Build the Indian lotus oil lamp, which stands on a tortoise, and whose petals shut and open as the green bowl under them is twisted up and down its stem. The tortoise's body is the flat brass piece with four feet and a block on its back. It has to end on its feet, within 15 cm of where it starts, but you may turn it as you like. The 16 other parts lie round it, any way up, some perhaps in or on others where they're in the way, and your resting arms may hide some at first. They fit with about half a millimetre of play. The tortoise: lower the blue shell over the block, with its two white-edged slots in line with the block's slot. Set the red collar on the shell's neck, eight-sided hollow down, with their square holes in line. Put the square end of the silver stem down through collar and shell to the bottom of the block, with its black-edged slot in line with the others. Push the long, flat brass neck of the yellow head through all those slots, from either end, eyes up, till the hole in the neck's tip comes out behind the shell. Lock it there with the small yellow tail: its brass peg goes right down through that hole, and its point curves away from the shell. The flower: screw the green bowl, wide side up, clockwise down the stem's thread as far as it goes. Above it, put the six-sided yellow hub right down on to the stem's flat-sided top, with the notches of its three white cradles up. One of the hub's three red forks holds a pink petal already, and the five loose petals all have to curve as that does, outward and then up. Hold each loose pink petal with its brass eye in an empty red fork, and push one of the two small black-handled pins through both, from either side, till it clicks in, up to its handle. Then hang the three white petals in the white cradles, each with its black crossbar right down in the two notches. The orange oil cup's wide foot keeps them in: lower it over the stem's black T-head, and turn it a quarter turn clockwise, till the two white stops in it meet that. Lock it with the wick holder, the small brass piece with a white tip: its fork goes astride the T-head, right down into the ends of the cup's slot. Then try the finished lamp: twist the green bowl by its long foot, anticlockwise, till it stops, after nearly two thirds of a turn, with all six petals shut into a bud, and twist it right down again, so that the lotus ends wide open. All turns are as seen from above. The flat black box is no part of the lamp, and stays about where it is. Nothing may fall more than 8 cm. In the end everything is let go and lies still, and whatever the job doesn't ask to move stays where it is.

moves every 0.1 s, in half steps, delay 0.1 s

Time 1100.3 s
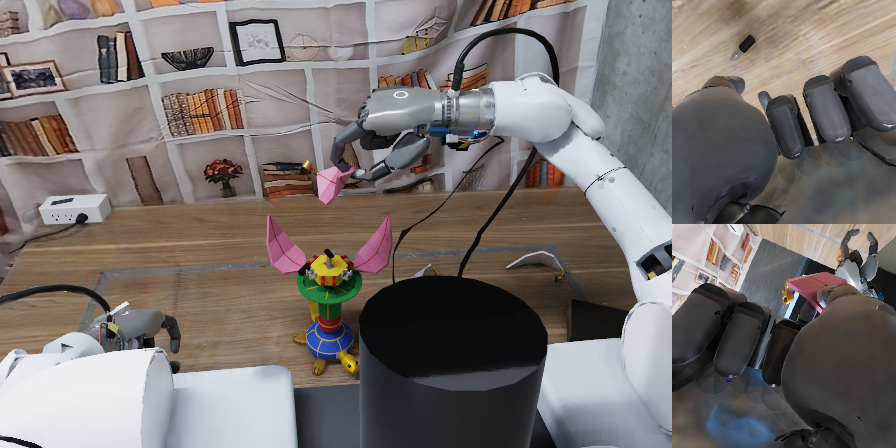C536 R507604425445583495580551469001e607612369 L436679404524596514466495594021e420632270

L497528506
L497522506496498500500
L497518506496496500500
L497514506
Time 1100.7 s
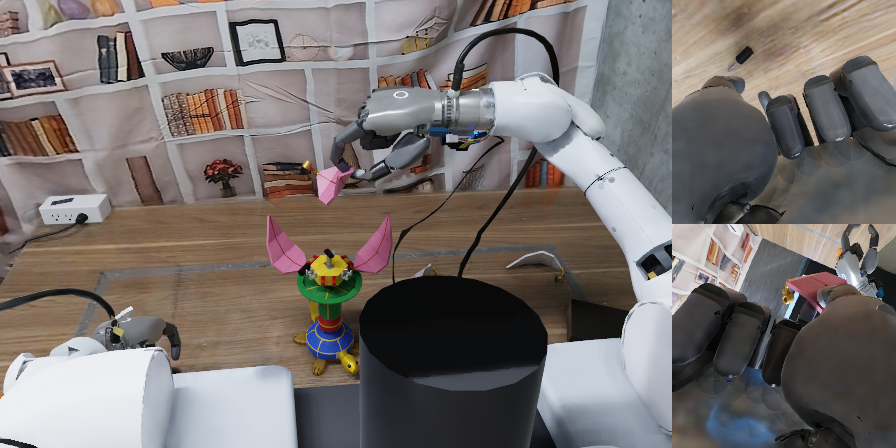C536 R507604425445583495580551469001e607612369 L436684405524596511465498593021e421633272

L498516504498498498500
L498516504496498498500
L500514504
L502508502
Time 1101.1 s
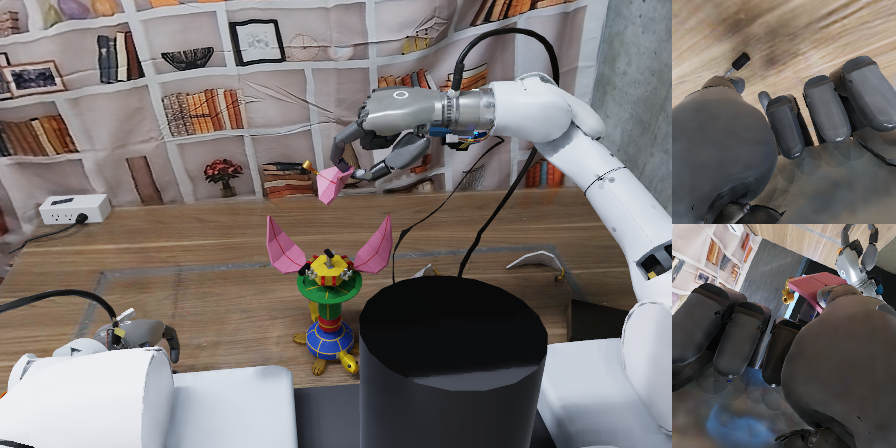C536 R507604425445583495580551469001e607612369 L435687406524597510463499593021e421634273

L502504500
hold
hold
L508524503
L513546507
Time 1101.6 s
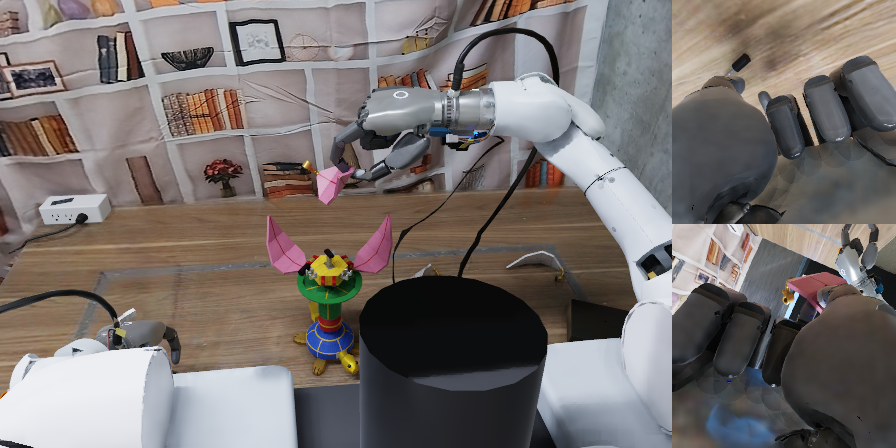C536 R507604425445583495580551469001e607612369 L435688406524597510463500593021e421634274

L518548506
L516538504
L510526503
L508522501
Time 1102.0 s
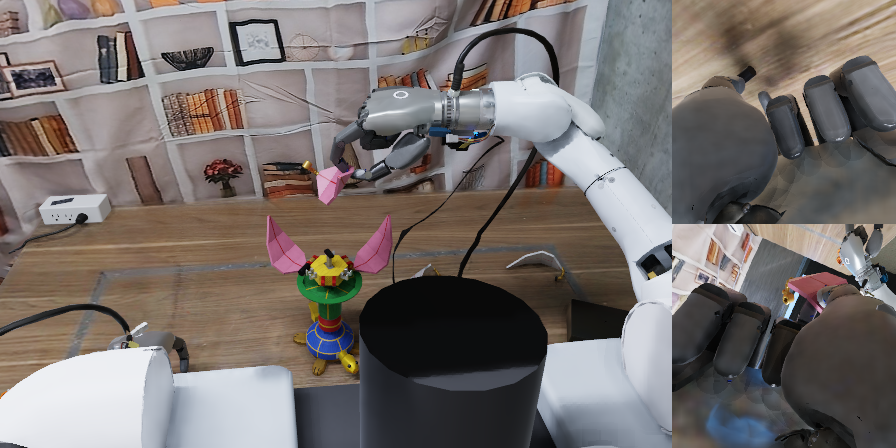C536 R507604425445583495580551469001e607612369 L437696407524597510463500593021e423636276

L506518503
L506518503
L506518503
L508518501
